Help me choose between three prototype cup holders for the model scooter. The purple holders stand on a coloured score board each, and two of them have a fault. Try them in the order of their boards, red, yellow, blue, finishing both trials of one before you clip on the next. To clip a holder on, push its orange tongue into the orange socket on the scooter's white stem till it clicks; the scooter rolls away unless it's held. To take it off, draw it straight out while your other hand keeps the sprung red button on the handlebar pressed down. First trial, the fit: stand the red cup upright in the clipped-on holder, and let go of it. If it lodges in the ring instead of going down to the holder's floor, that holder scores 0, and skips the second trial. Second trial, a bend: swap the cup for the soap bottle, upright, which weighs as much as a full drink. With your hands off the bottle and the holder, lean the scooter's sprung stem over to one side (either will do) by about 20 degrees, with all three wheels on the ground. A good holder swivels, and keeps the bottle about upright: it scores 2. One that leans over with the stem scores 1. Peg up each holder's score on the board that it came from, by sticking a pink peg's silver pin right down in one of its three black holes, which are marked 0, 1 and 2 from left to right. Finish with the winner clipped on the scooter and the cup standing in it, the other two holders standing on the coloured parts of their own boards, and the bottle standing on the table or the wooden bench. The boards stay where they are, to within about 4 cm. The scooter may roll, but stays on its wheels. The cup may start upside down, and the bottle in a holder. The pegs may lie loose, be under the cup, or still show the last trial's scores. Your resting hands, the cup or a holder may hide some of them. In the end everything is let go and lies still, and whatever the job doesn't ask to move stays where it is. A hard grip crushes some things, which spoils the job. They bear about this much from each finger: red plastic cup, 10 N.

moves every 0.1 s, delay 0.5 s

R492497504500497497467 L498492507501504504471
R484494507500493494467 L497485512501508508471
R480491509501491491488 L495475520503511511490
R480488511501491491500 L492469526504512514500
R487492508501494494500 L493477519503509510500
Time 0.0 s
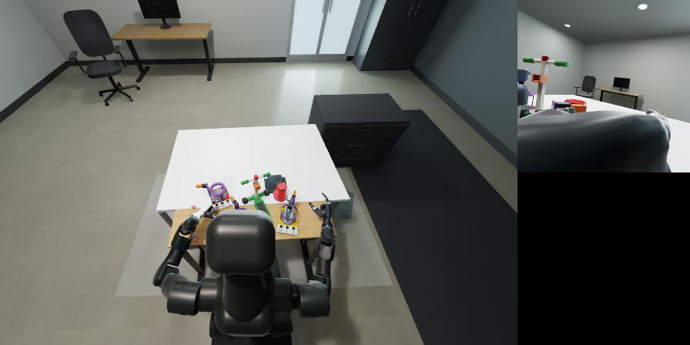C551 R579749401440468573579486559083e569766294 L443764393579561499503497600087e393752305

R487492508501494494500 L494475520504509510500
R483492509500493492500 L494476521503512513500
R486492508500494494500 L494480518502509510500
R485490509501493494500 L493474521504508512500
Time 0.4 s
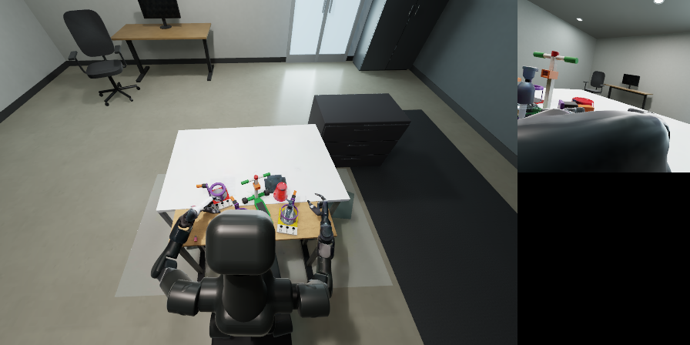C551 R572747404430475567572479566051e571765296 L442758399570570491516497599059e391746313

R482491510501492492500 L492476522503510515500
R487492508501494494500e511490511 L495482516502507511500
R487490508501494494500e512488512 L494480517504504512500
R484490510500492492500 L492486517503505517500
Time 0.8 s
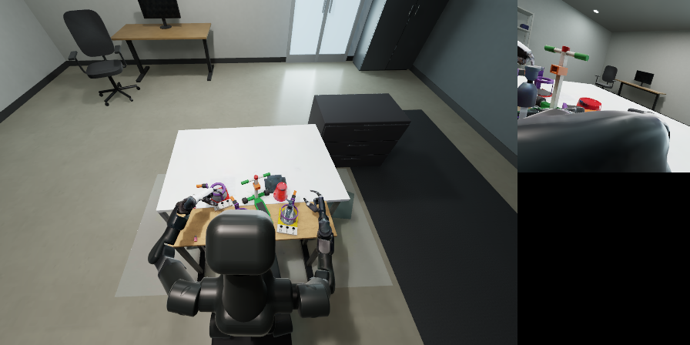C551 R567745407423481561564472572051e574762299 L441749407559579486529494595059e390734324

R480488512501491490500 L491489518503503520500
R479485513502490490500 L492487518504501521500
R478486513501490490500 L493493514503499521500
R478486513501491490500 L493497512502497520500
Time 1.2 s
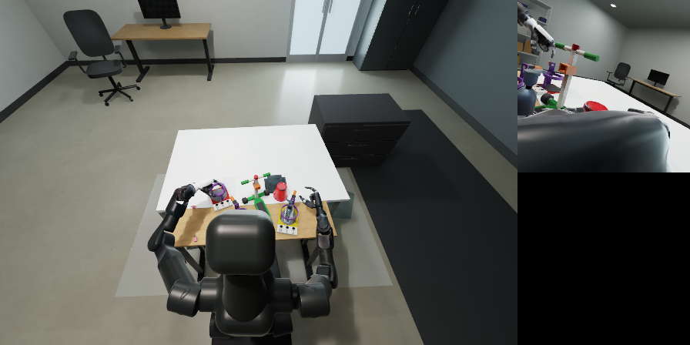C551 R561743410417489554554467577051e577758304 L439742414544589485539496592059e391723334

R478485513502491490500 L494501509503496519500
R478485513502490490500 L496503508503496519500
R478485513501490490500 L498506506502495519500
R478484513501491490500 L498507505502494519500e515504509
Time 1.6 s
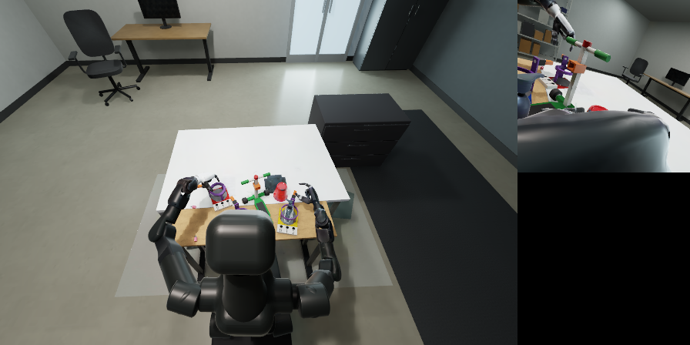C551 R553740414410500543540461583051e580753311 L435740421516598490539503592059e393715340

R477483513501490491500 L499508505503494519500e517508508
R477484513501490491500 L501511504503494517500
R478484513502491490500 L500513503502494517500
R477484513502491490500 L498512504502494518500
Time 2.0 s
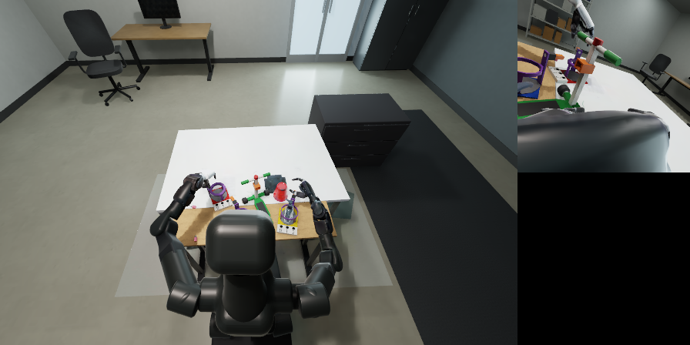C551 R544737419406513531523457587051e581746319 L430741425490599495529508595059e397712343

R477484513501490491500 L498510505503494519500e523514507
R476483513501490491500 L497511504503493518500e526519506
R477483512502491491500 L501514503501494515500
R478485510502492493500 L500516501500495513500
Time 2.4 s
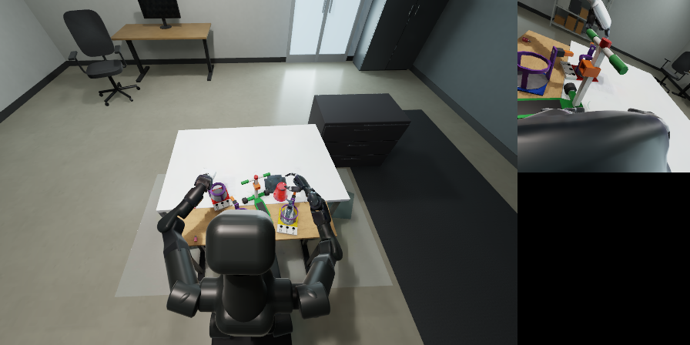C551 R536733423405526519506455589051e580738329 L428743428465594498517508598059e404713347

R482488508501494495500 L498511501501496511500
R488492505500496497500 L499507500500497506500e514515499
R489493504500497497500 L499506500500498505500e515517498
R490496504500497497500 L500509500500498504500
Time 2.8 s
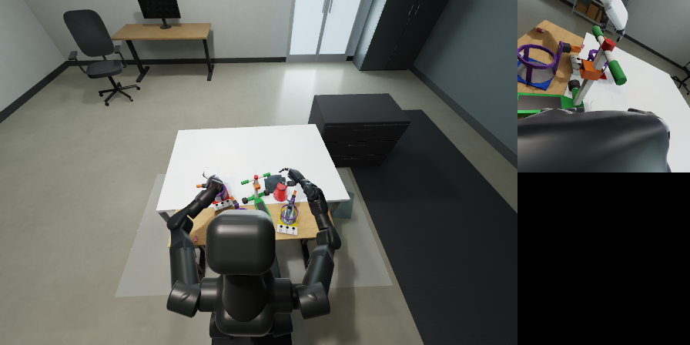C551 R528730428408539508488454588051e577729337 L426745431443582500505504600059e412717349

R490496503500496497500 L499512499499497505500
R490495503499496498500 L498508499499497505500
R491495503500497498500 L499506500500498505500e514513498
R490495503500497497500 L499505501501498505500e515515497
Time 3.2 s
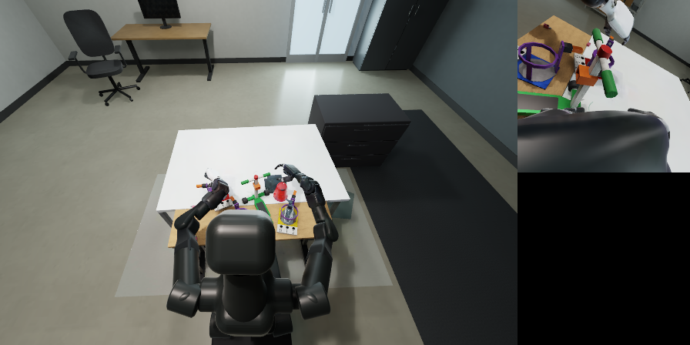C551 R524727430410544503481455587051e574723342 L425745432433575500500500600059e418720350

R491497502500497498500 L502508499499498502500
R494497501 L501509498
R497499500 L500504499
R498500499 L499502499
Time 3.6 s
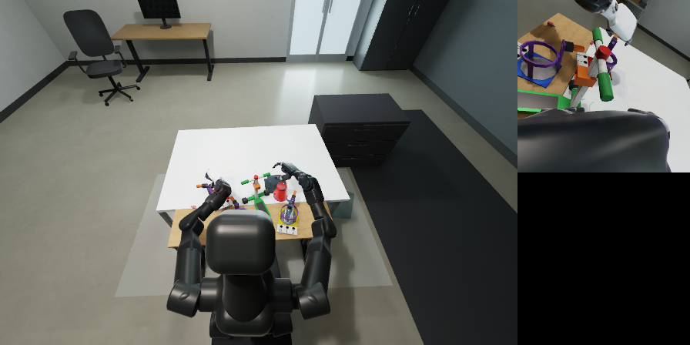C551 R521726432412548500475456586051e571720345 L423747433427568498496499600059e422724350

R498501499 L500502499
R498500499
hold
hold
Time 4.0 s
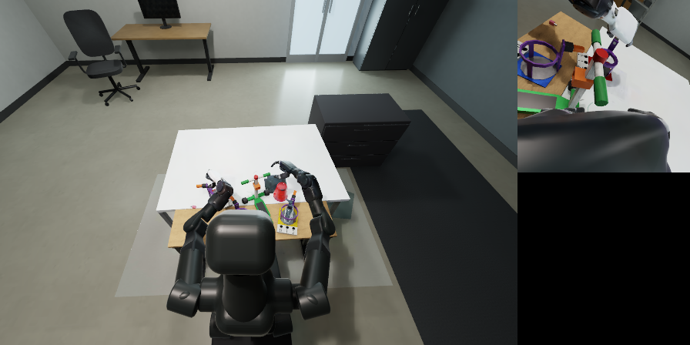C551 R520725433413549498473456586051e570718346 L423749432426568495494500600059e425726349

hold
L491508498
L482515496
L478520495
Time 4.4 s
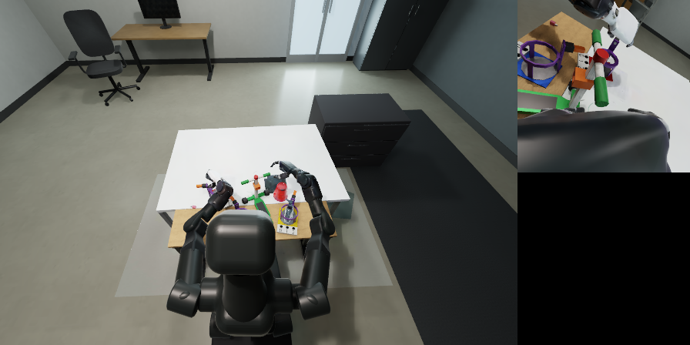C551 R520725432413549498473456586051e570718346 L423749432426567495494500600059e425726349

L477518495e495519488
L486512496e502518490
L494509496500498498460
L502506499500500499460
L502501500500500500468
L500499501500500500483
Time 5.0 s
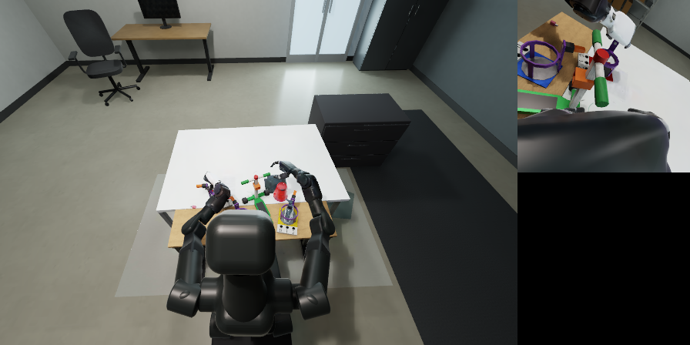C551 R519725432413549498473456586051e570718346 L416755432425566496494500600059e423730347

L500500501500500500484
L500500500500500500484
hold
L501491500
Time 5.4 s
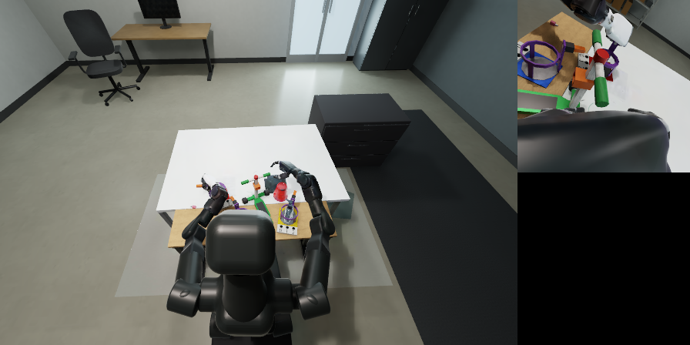C551 R519725432413549498473456586051e570718346 L415757431426567495494501600021e423733345

L500484501
L501479502
L499476502e501498502
L499484501e502501500
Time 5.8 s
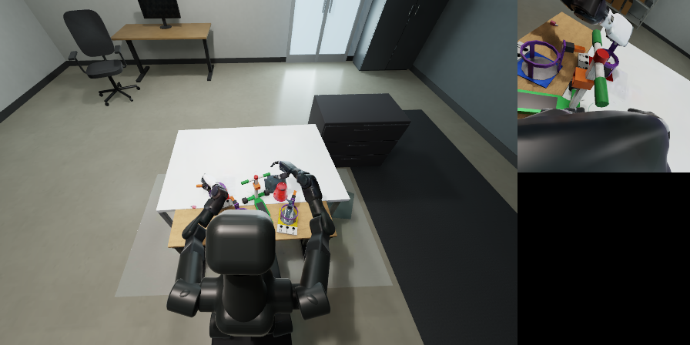C551 R519725432413549498473456586051e570718346 L416757431426567495494501600021e423732345

L500494500
hold
hold
hold
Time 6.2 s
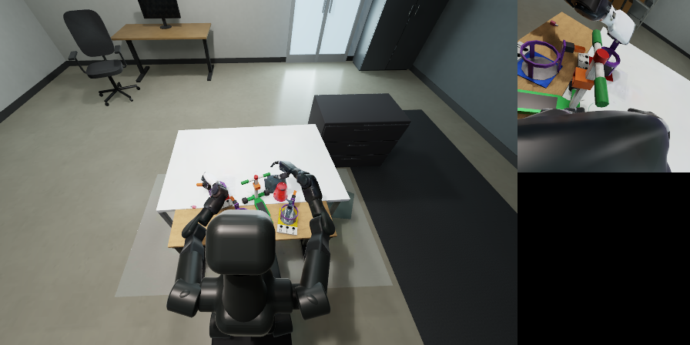C551 R519725432413549498473456586051e570718346 L416751431425566495495502600021e423731346

hold
hold
hold
hold
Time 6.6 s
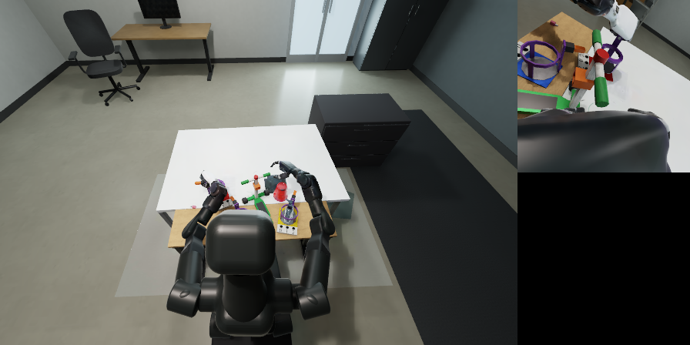C551 R519725432413549498473456586051e570718346 L415750431425566495494501600021e422732346

L501492497500505499490
L503484494501510499490
L501475491502514500490
L497471487501516501490
L497467486501518501490
L497466486501518501490
L498465487501518501490
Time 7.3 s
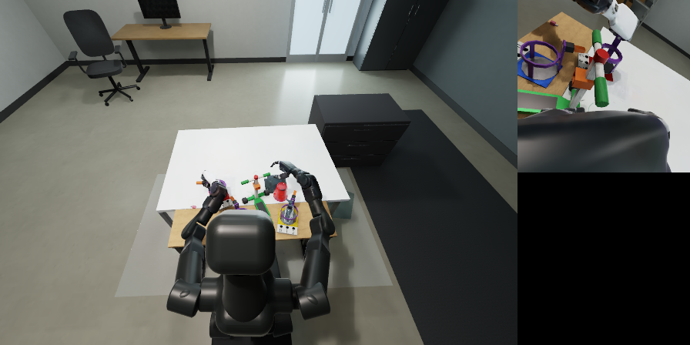C551 R519725432413549498473456586051e570718346 L419747430427568501502501600021e419732344

L499466487502518501490
L503466487502519500490
L506468486502519500490e464470488
L513471486502518501490e468468490
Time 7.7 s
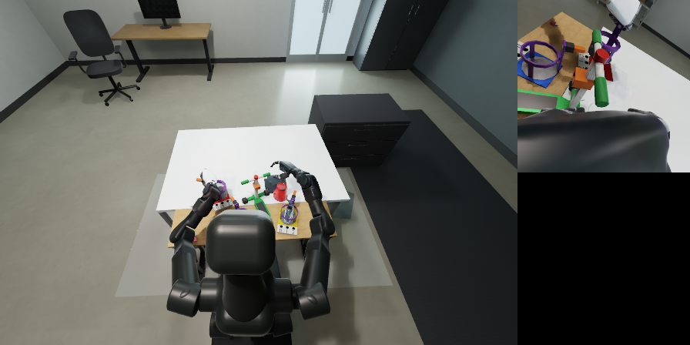C551 R519725432413549498473456586051e570718346 L420735424429568521530502595021e405729340

L517471486502517502490
L513480491502511501490
L519488493502509500490e491482499
L528494491501509500490e494481502
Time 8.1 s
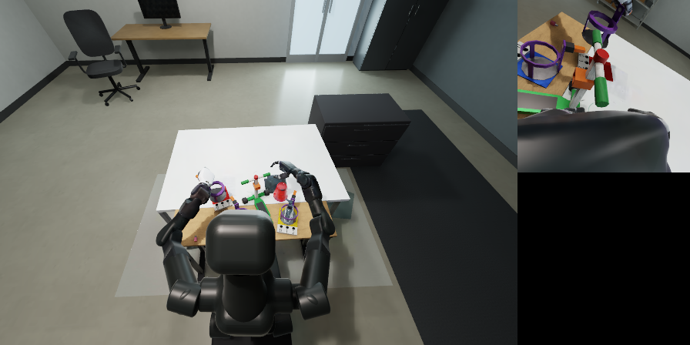C551 R519725432413549498473456586051e570718346 L424724419439568540555501583021e394722337

L534493489501511501490
L536494490501510500490
L537498491501509500490
L540501491501508500490e510493511
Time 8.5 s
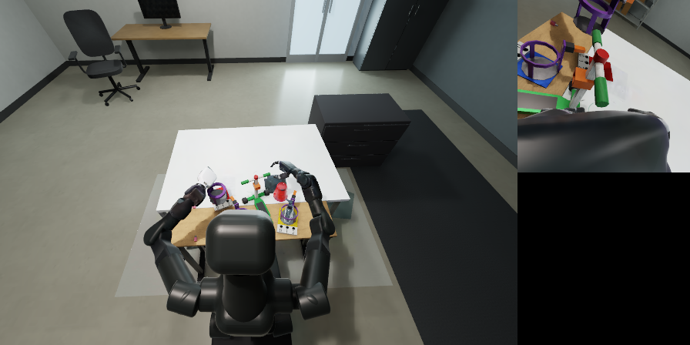C551 R519725432413549498473456586051e570718346 L431718414445567550568501573021e388715336

L527502494500505499490e505490507
L525500494500506500490
L531499494501506500490
L538500492501507499490
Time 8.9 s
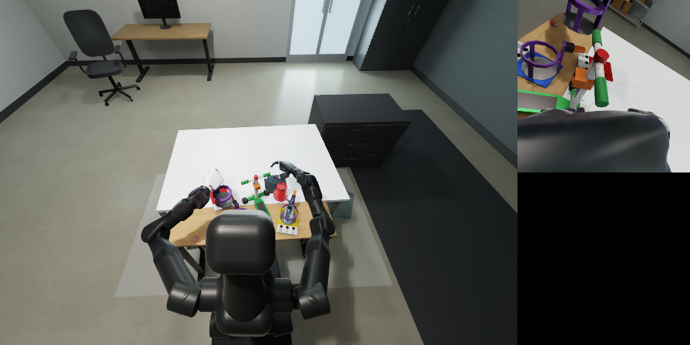C551 R519725432413549498473456586051e570718346 L442716411451566557576501565021e389712337

L529500494500506499490
L526500494500505499490e510495508
L530500493501506500490e512494510
L537500491501508500490
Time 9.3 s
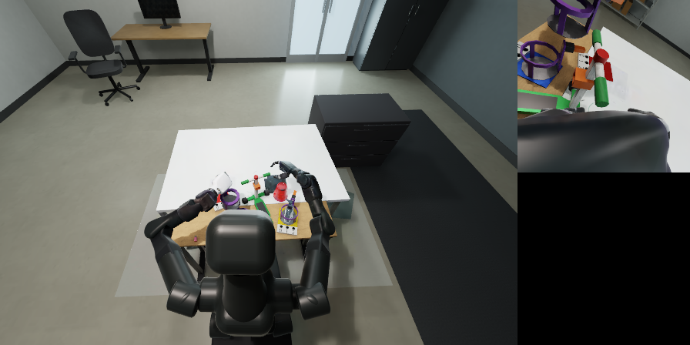C551 R519725432413549498473456586051e570718346 L455718407456566561582501558021e393710341

L527500493500506500490
R496503500 L526501495501505499490
R491505499 L531503494501505499490
R488507498 L538505492500506499490
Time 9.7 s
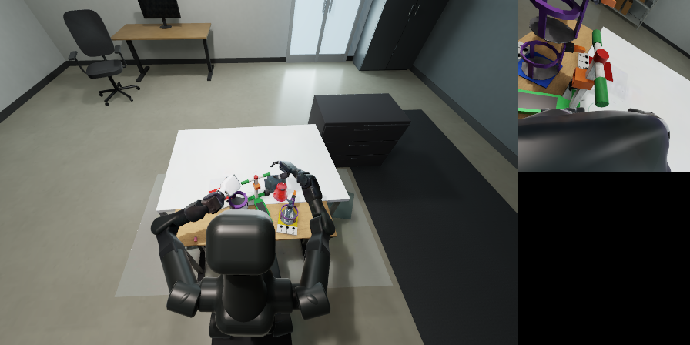C551 R519725432413549498473456586051e570718346 L464719404460566563585501552021e398711344

R491505499 L527504494500505500490
R491505499 L524508498500503500490e516501507
R491507499 L527514501501502500490e519505507
R488508498e497502500 L533519500500503500490
